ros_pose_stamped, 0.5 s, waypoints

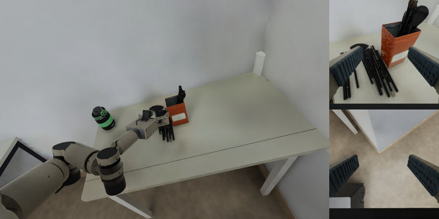R 450 -433 -203, 41 -2 -91, -1 -100 2, 76. L 621 370 141, 87 14 -47, 18 -98 5, 72. Base. Head 32 50. Camera 297 22 624, 51 49 -70, 47 -84 -25
right_pose: {position: {x: 0.4495, y: -0.4332, z: -0.2026}, orientation: {x: 0.978, y: -0.001, z: 0.209, w: 0.012}}
right_gripper: {position: 0.0756}
left_pose: {position: {x: 0.6205, y: 0.3699, z: 0.1411}, orientation: {x: -0.853, y: -0.093, z: -0.513, w: 0.024}}
left_gripper: {position: 0.0719}
base: {forward: 0.0000, left: 0.0000, turn_left: 0.000}
head: {pan: 0.559, tilt: 0.870}

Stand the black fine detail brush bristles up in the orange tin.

left_pose: {position: {x: 0.5759, y: 0.3968, z: 0.0827}, orientation: {x: -0.914, y: -0.275, z: -0.288, w: 0.079}}
left_gripper: {position: 0.0756}
base: {forward: 0.0000, left: 0.0000, turn_left: -0.002}
head: {pan: 0.557, tilt: 0.870}
